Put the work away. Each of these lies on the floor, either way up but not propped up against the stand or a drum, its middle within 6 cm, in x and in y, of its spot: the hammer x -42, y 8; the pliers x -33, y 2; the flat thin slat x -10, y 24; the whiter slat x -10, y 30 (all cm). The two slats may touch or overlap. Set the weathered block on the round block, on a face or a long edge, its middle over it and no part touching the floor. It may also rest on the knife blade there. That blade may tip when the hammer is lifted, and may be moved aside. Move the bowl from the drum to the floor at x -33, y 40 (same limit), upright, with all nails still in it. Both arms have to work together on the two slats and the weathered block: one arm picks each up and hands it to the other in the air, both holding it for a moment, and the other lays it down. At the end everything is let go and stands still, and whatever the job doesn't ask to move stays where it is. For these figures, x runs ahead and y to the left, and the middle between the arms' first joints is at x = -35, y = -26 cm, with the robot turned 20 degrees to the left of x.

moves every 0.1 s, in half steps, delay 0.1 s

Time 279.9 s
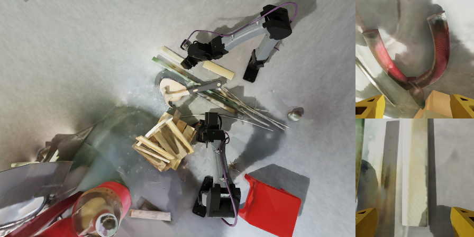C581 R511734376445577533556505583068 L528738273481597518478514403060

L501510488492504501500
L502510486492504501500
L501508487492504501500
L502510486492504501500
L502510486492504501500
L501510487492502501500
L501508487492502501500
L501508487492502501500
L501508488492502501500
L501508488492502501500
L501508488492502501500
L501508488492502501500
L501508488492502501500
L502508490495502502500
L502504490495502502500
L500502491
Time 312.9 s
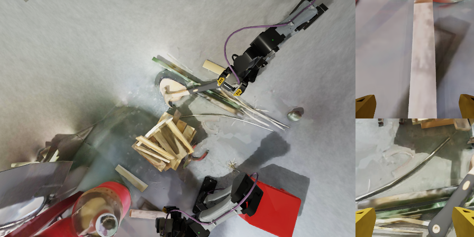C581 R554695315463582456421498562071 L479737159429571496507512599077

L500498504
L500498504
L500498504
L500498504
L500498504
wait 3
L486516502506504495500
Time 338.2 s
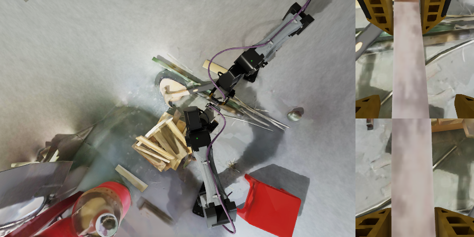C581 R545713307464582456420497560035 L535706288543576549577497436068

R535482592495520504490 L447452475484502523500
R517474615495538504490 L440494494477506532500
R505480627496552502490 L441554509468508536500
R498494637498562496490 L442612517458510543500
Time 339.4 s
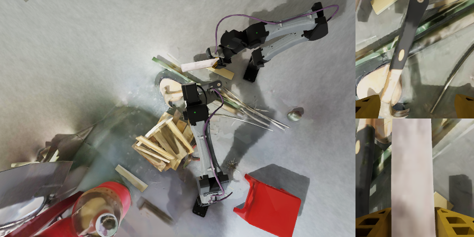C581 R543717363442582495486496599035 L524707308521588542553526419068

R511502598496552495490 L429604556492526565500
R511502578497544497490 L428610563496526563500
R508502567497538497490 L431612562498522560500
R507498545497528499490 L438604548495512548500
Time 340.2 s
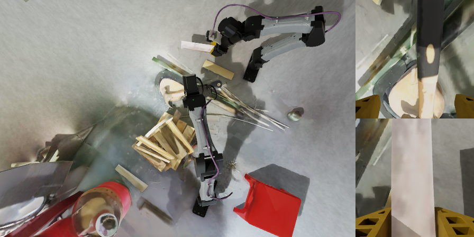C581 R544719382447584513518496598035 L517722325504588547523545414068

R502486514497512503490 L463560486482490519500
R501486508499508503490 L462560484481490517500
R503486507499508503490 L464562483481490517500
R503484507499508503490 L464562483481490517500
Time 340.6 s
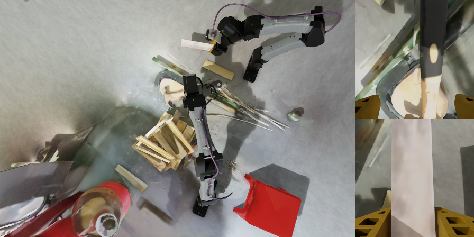C581 R544720383447584514521496598035 L516722325503587548522547414068

R503484507497508503490 L464562483481490517500
R503484507497506503490 L463562481480490518500
R502484505497506503490 L463562481480490518500
R502484505499506503490 L463562481480488518500
R502484505497506503490 L463562481481488515500
R502484505497506503490 L465562481481488515500
R502484505497506503490 L465562481481488515500
R502484505497506503490 L465562481481488515500
R502484505498506505490 L465560481481488515500
R502484505499506503490 L465562481481490515500
R501484502 L468556482481490515500
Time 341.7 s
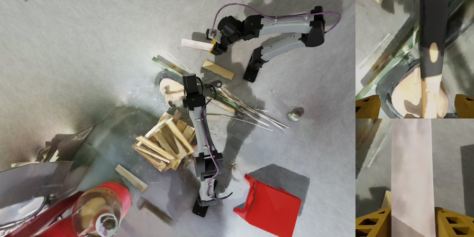C581 R544720384448584515522497597035 L516723326503588548521546414068

R501484502 L468548482482490514500
R501484502 L468546482484490514500
R501484502 L469542481484490514500
R501484502 L469542481484490514500
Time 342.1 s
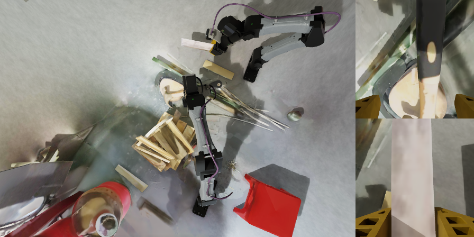C581 R544720384448584515523497597035 L516725326502588547521545413068

R501484502 L469542481484490514500
R503486501 L469542481484490514500
R504492500 L470542483484490514500
R506496499 L472538482486492513500
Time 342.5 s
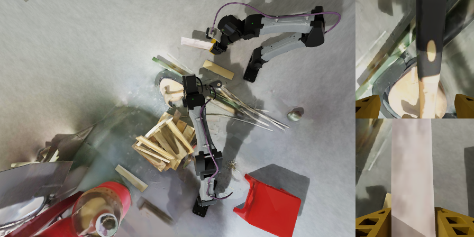C581 R544718384447583515524497597035 L515725325501589546521545413068

R506496499 L479530483487494510500
R504496500 L482520484491494509500
R504496500 L484520483490494507500
R504496500 L484520483490494507500
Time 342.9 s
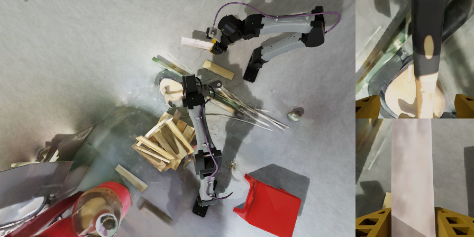C581 R544718384447584515524497597035 L514727325498589545521544413068

R504496498 L487532495491498504500
R504496500 L490542507492502501500
R504496500 L487558510490502502500
R504496498 L485560511490502502500
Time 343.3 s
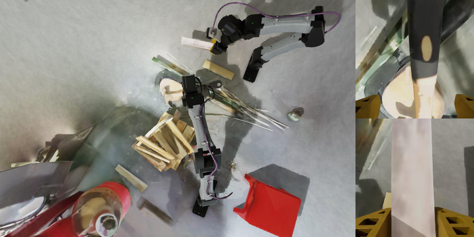C581 R544718384447584515524497597035 L514731326499590543521542412068

R504496498 L487550510493500503500
R504496500 L489538514
R504496500 L490532516497500503500
R504496498 L487528519
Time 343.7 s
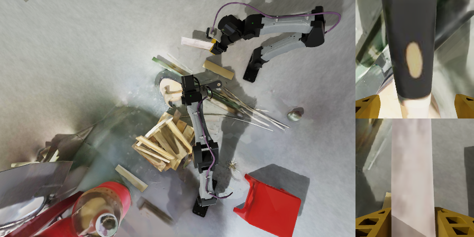C581 R544718384447584516524497597035 L514740327500592538521538410068

R504496498 L487520515
R504496498 L489512505
R503496501 L488504503499500503460
R503496501 L488500503499500503460
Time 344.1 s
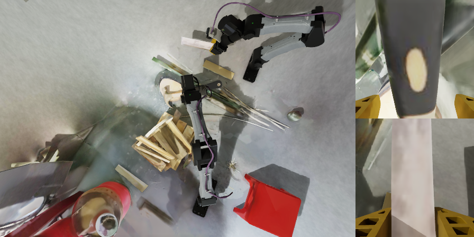C581 R544718384447584516524497597035 L513743328500592538520537409049

R502496499 L490500502499500503460
R502496499 L491502500499500503465
R502496499 L491502500499498503466
L491502500499498503466
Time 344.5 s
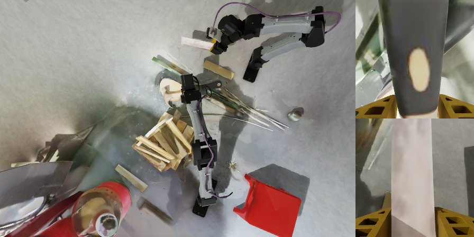C581 R544718384447584516524497597035 L513742329500592538520537409035

R502496499 L491502500
R502496499 L489502500
R503496501 L489502500
L491502500
L492502501
L491502500
L492502501
L492502501
L492502501
L492502501
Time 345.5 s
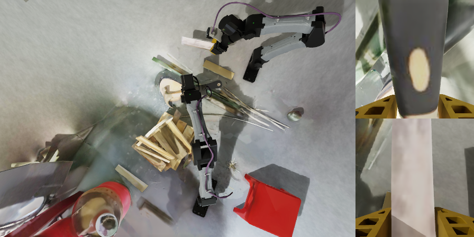C581 R545718384447583516524497597035 L513743329500592538520537409035

L492502501
L494502501
L494502501
L494502501
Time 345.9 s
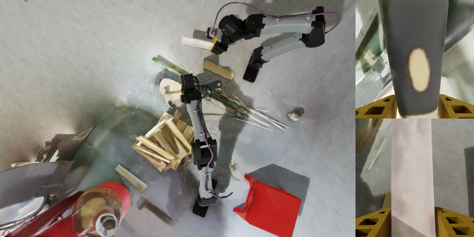C581 R545718384447583516524497597035 L513742329500593538520537409035

L494502501
L496502502
L494502501
L494502501
L494502501
L496502500
L494502501
L496502500
L496502500
L496502500
L496502500
L499452513513508505490
L504400524525516506490
L512344532537524510490
L522288538551532510490
L537260534558532507490
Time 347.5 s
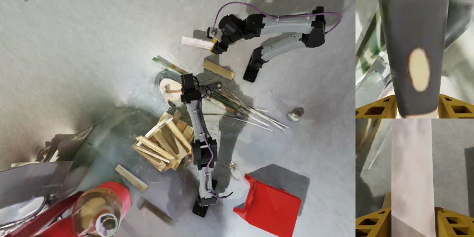C581 R545718384447583516524497597035 L513742329500593538515537408035

L552238527563532504490
L566224514566530501490
L579228504565530499490
L582254477556524499490
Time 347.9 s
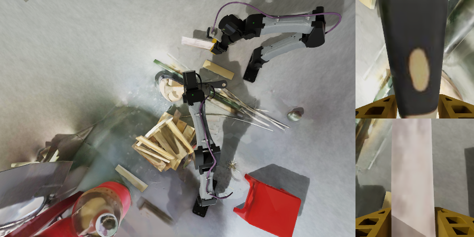C581 R545718384447583516524497597035 L517724331502587549504549413035

L576278455548516498490
L564300423537504499490
L551306405530494499490
L543310386526486499490
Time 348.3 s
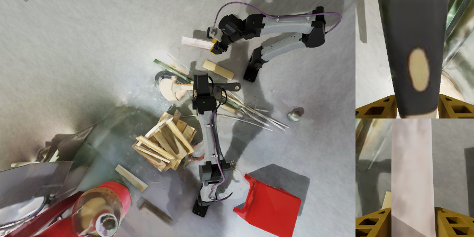C581 R545718384447583516524497597035 L528707323506584555497555416035

L535314377524480500490
L527330370522474499490
L522348363517470499490
R488502483499502503490 L511372355514464498490
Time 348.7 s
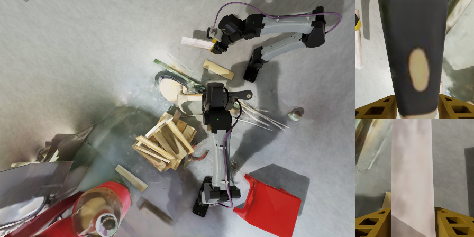C581 R545718384447583516524497597035 L535689303500584554503553416035

R475502469 L503392350512460497490
R458502451500508504490 L489416343510454498490
R442504440501514506490 L477432341511450500490
R427506430500520509490 L463454344513444499490
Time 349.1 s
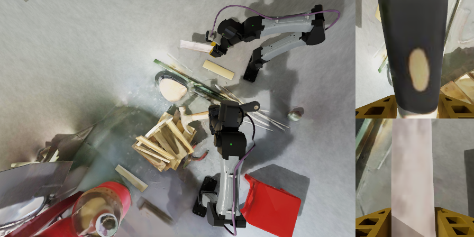C581 R541718376447584514521498598035 L536683280491588547517548414035

R416506426501526513490 L453472346513440501490
R407502419502530514490 L445492354511440500490
R402500414501534517490 L443506359509442500490
R402500413502536519490 L444528365501448497490
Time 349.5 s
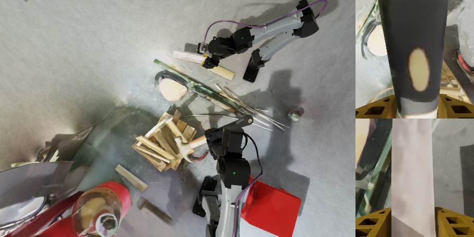C581 R529719360446583516525498597035 L530687256480590538537543418035

R404504414502536519490 L445548369496452495490
R406506413504534518490 L447566372487458491490
R409510414506534517490 L449578376483464486490
R415520418507532515490 L459586385478474481490
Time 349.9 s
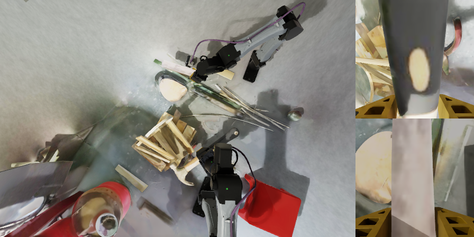C581 R516718345443580520533500594035 L523698238477594524553533422035

R424532424508532512490 L471594390476484476490
R447554445510528507490 L480600397473496470490
R464570464512524501490 L486606401474502466490
R487578491514520498490 L489598413479508468490
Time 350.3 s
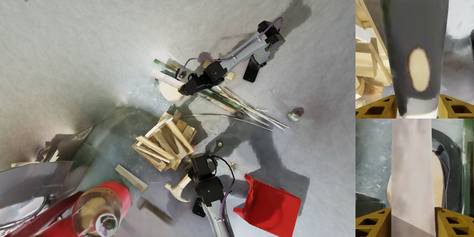C581 R502721328439576524542506590035 L515718217490599499570506429035

R497576503513516499490 L493590426484510470490
R503556512513512499490 L499576444489512474490
R502542510512510501490 L506570454489512476490
R505538511512508501490 L516566462491510480490
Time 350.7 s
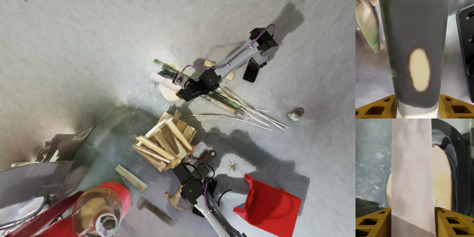C581 R501726327441576527546504589035 L513731207503599489572490431035

R507540510513508499490 L524562465492506482490
R509542511513506499490 L531554471495504485490
R509542511512506497490 L532546474496500486490
R509542511512506497490 L530538480498500490490
